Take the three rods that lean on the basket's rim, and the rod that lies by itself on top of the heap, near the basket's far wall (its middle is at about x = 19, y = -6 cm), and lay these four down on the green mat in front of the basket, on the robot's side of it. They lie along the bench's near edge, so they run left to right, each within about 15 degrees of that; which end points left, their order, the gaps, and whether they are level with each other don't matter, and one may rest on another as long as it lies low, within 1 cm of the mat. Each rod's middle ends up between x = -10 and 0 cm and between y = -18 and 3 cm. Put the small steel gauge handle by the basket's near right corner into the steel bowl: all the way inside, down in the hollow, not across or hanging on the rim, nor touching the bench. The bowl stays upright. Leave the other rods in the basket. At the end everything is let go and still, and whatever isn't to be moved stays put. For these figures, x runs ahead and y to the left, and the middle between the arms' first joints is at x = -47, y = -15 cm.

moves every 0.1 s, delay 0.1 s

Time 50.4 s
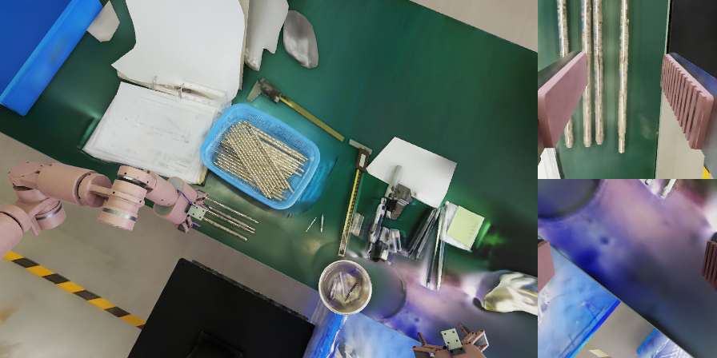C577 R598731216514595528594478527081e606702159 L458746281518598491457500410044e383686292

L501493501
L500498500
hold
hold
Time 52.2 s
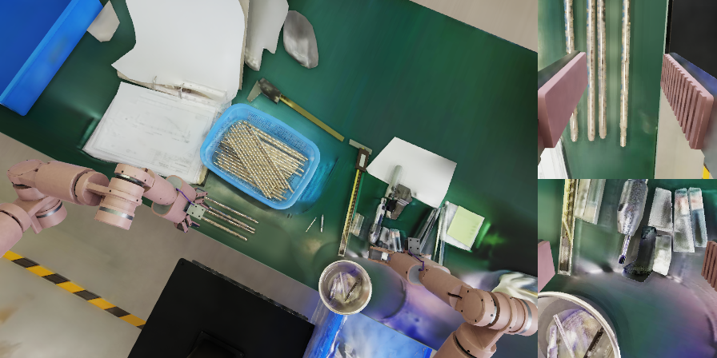C577 R570741264487594530597518487081e577700187 L458743282518598492457500410044e383685292

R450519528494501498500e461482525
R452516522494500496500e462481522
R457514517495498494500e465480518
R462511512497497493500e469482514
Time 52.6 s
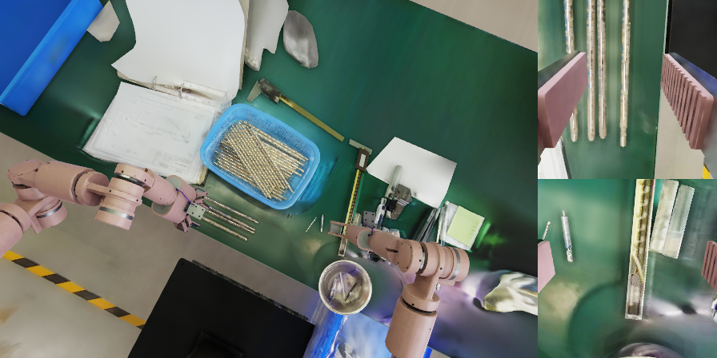C577 R551749275491597522598513483081e561693197 L458743282518598492457500410044e383685292

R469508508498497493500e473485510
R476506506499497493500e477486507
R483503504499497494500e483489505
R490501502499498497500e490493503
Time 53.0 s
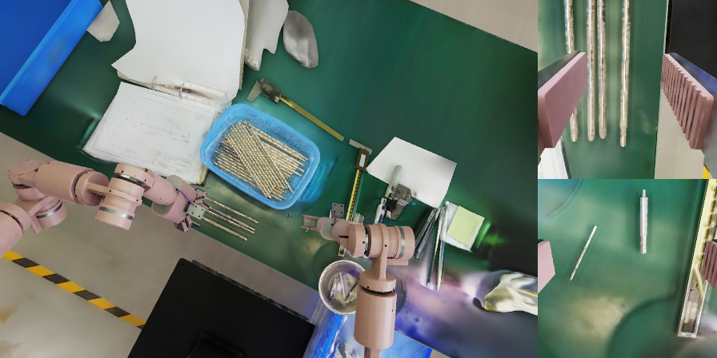C577 R539753278500598519599502486081e551687201 L458743282518598492457500410044e383685292

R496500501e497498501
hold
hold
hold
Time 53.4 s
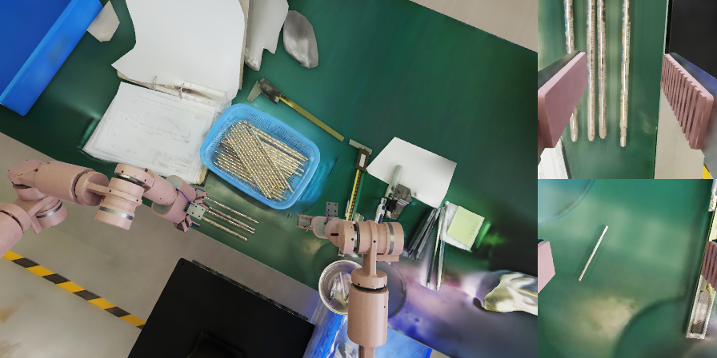C577 R537753279502598519599501488081e549685202 L458743282518598492457500410044e383685292

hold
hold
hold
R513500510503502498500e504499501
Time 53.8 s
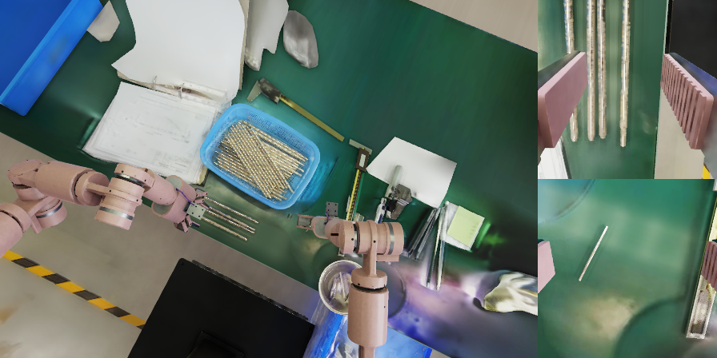C577 R537753279502598519599501488081e549685202 L458743282518598492457500410044e383685292

R540500529508505495500e512495503
R561498540510507494500e518490505
R551497531508506495500e515491504
R522498512504503498500e507497501
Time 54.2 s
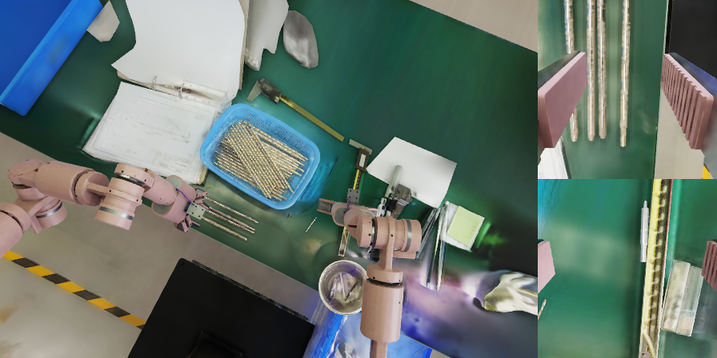C577 R554752291510595529598496480081e553683203 L458743282518598492457500410044e383685292

R504499502
hold
hold
hold
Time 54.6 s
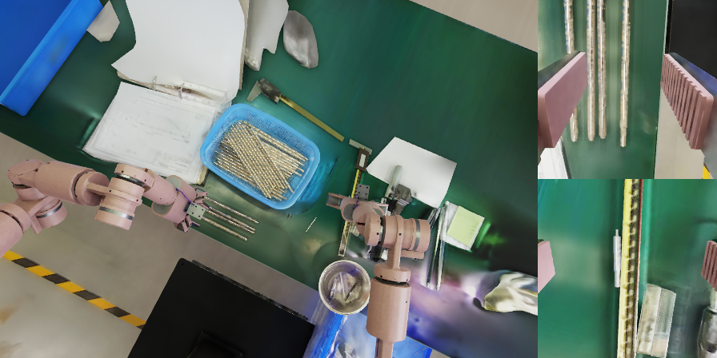C577 R558751293512594532598495479081e555682203 L458743282518598492457500410044e383685292

hold
R500502500500500500460
R500504500500500500460
R501504501500500500460
R501504501500500500460
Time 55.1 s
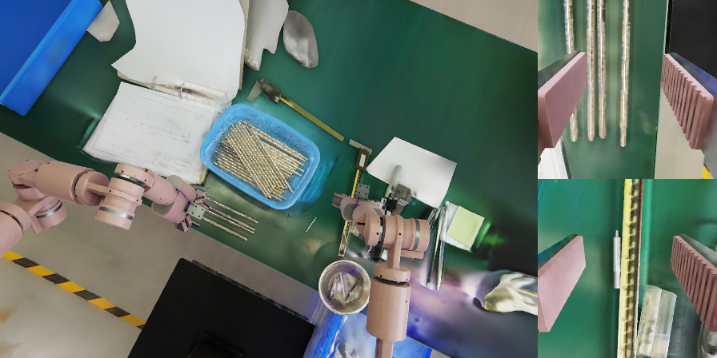C577 R558752294512594532598495479045e555682203 L458743282518598492457500410044e383685292

R500504501500500500469
R500505501500500500483
R500505501
R500504500
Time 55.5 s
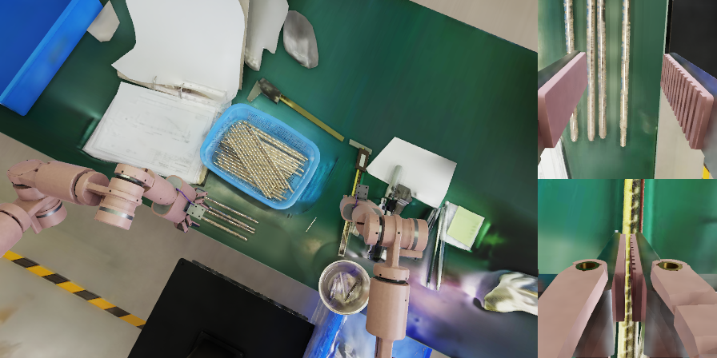C577 R558754294512594532598495479003e555682203 L458743282518598492457500410044e383685292

R501504500
R501504501
R500504501
R500504501
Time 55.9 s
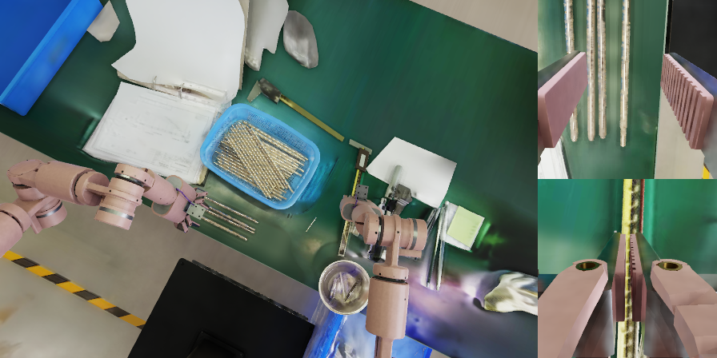C577 R558756294512594532598495478003e555682203 L458743282518598492457500410044e383685292

R501505501
R501505501
R500502501
hold
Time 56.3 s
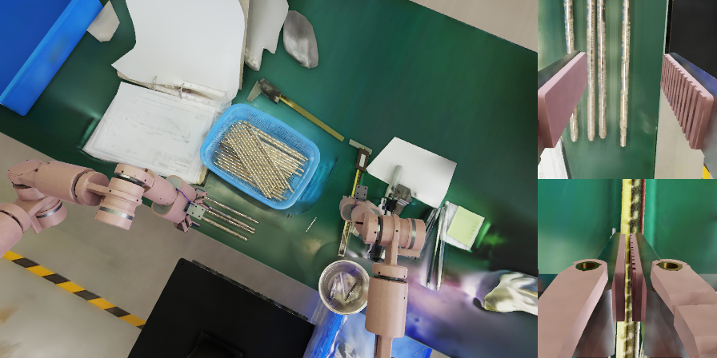C577 R558758294512594531597495478003e554682203 L458743282518598492457500410044e383685292

R497500501
R494500501
R492500501
R492500502
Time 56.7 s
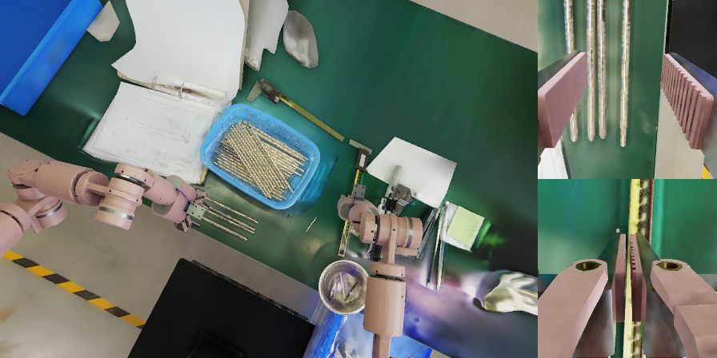C577 R557758295512594531598495479003e554681204 L458743282518598492457500410044e383685292

R492500502
R492500501
R492500502
R492500502
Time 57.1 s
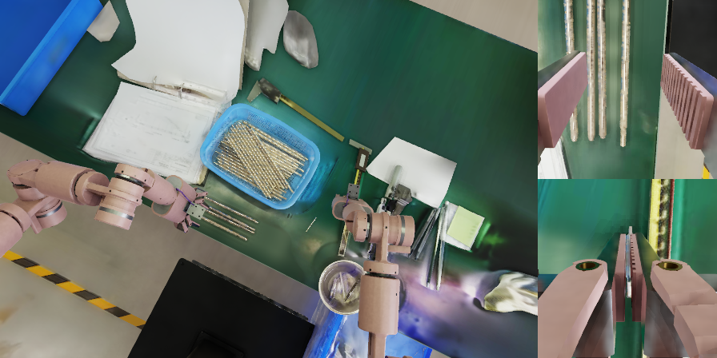C577 R554759295512594531598495479003e552680204 L458743282518598492457500410044e383685292

R492500502
R492500502
R495500501
hold
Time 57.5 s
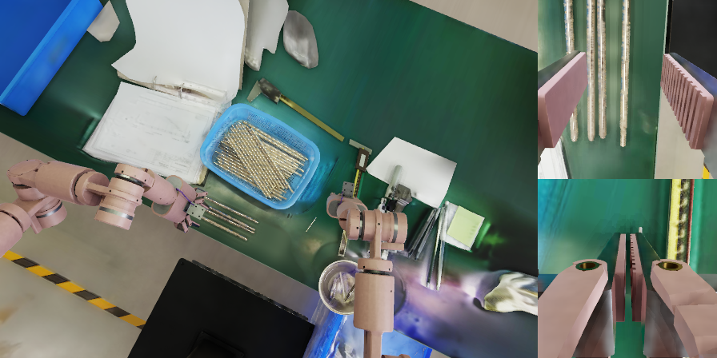C577 R551758296512594531598495479003e549677206 L458743282518598492457500410044e383685292

R500496500
R500491500
R501491497500500501521
R502492494500500502521
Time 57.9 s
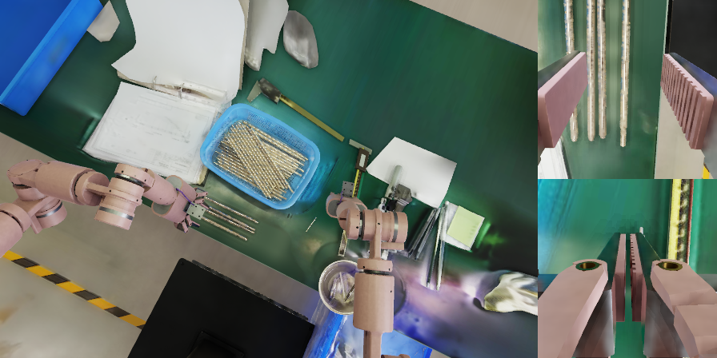C577 R550756296511594532598496479006e549677205 L458743282518598492457500410044e383685292

R503494493500501502513
R502494494
R502494493501500502500
R502493493
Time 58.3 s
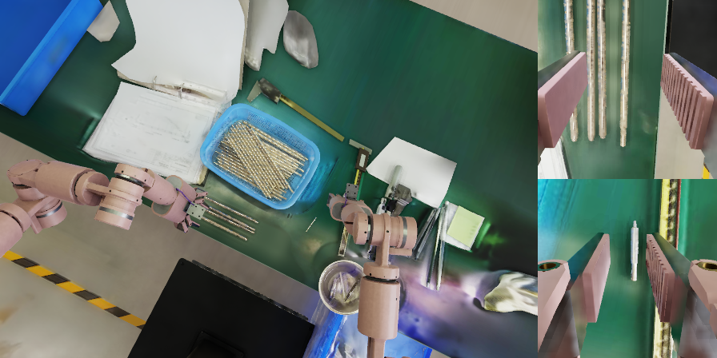C577 R551753294509594532598498478022e551681204 L458743282518598492457500410044e383685292

R502497496
hold
hold
hold
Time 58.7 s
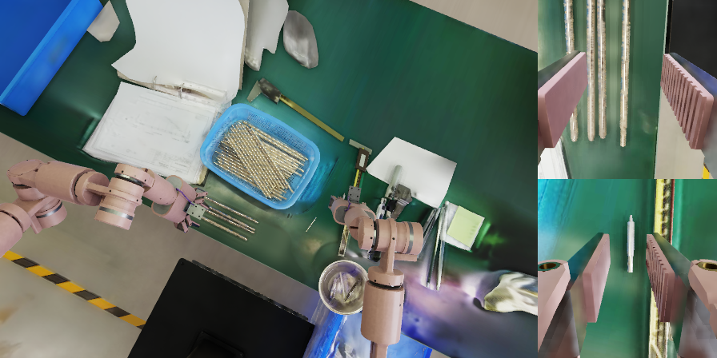C577 R551751292508594533597500478022e553685202 L458743282518598492457500410044e383685292

R501505501500500501490
R502510503500500501490
R502513503500501500494
R502512504
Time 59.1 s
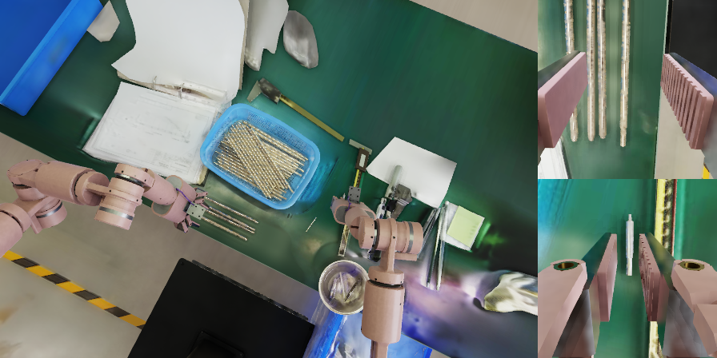C577 R552754293507594532598500478013e553685202 L458743282518598492457500410044e383685292

R501510503
R501509501
R501506502
R500506502
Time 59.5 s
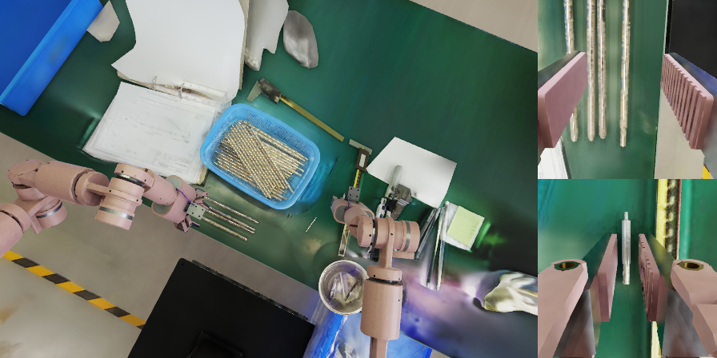C577 R552759293507594532597500477013e553684202 L458743282518598492457500410044e383685292

R500504502500500500486
R500501500500500500486
R500500500500500500495
hold
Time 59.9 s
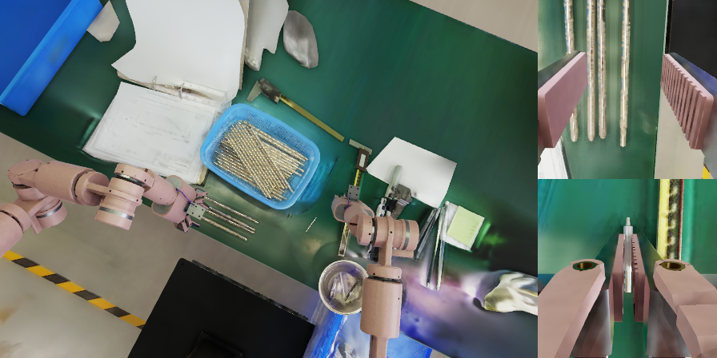C577 R552759295508594533597500477004e553683203 L458743282518598492457500410044e383685292

hold
hold
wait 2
R500495500
R500490499
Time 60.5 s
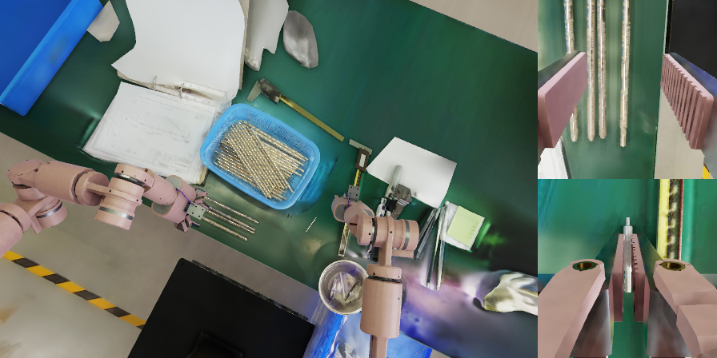C577 R552759294508594532597500477004e553683203 L458743282518598492457500410044e383685292

R500489498
R499489497
R500490496
R500491495
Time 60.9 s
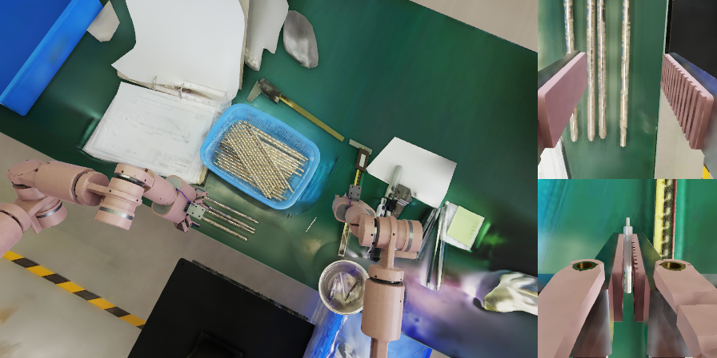C577 R552754294507594533597500477004e553684203 L458743282518598492457500410044e383685292

R500491493
R500491493
R500495497
hold
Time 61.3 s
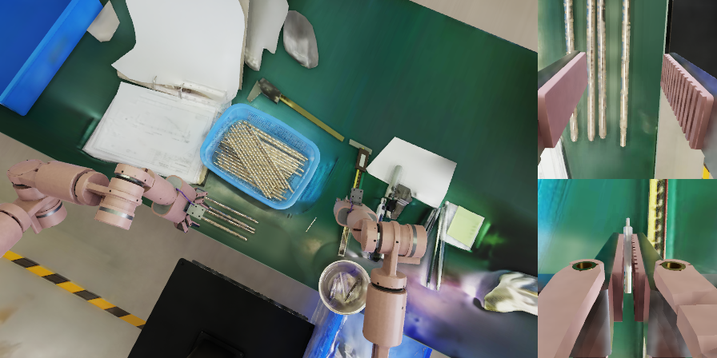C577 R552751291507594533597500477004e554686201 L458743282518598492457500410044e383685292

hold
hold
R502499499e502501499
R504495498501502501496e506504498
R507490497503504502496e511508495
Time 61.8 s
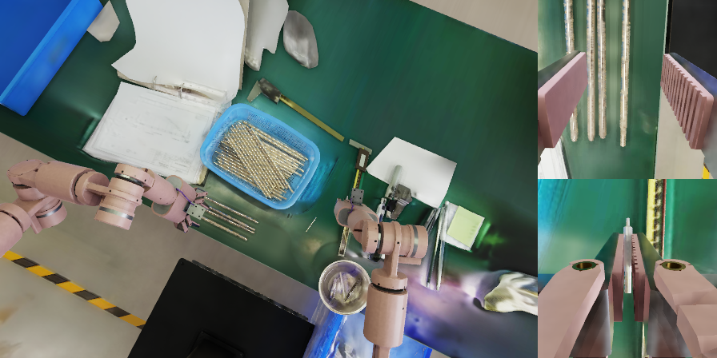C577 R553750291507594533597501477004e555687201 L458743282518598492457500410044e383685292

R510487493503505502496e516511492
R510486488503505501496e520513490
R508485482504504501496e524515487
R504487474503502501496e526517483
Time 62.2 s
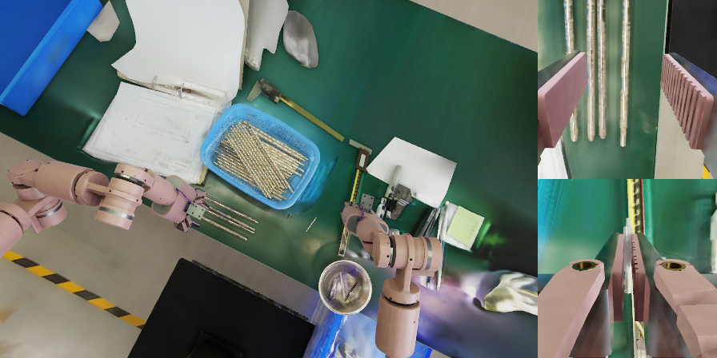C577 R556744287507593537595505470004e562691198 L458743282518598492457500410044e383685292

R500491467502500501496e527516482
R496495459e527515480
R495499452499497499496e526513479
R494503448497495498496e524511480
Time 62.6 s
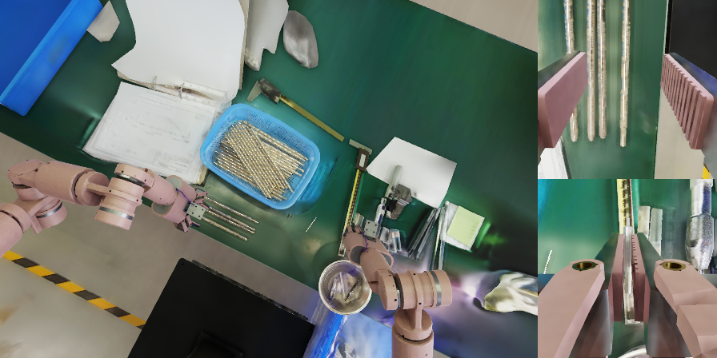C577 R555740271506592539595507470004e573698190 L458743282518598492457500410044e383685292

R494506447497496498496e522509480
R495508449497495497496e520508481
R497508455496495497496e516505485
R499506465497497498496e511503489
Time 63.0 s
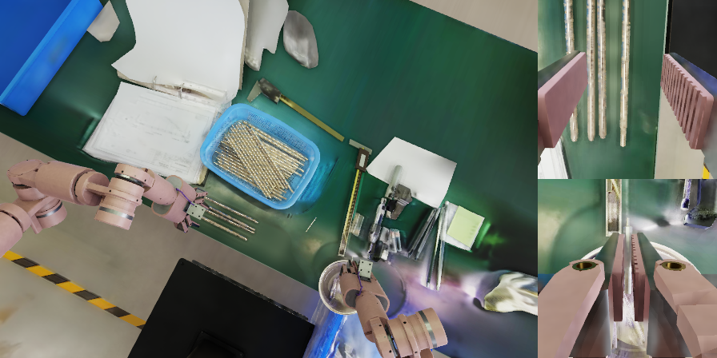C577 R552743249506594535597503476004e582702182 L458743282518598492457500410044e383685292

R500504480498498498496e507502493
R500502492e502500498
hold
hold
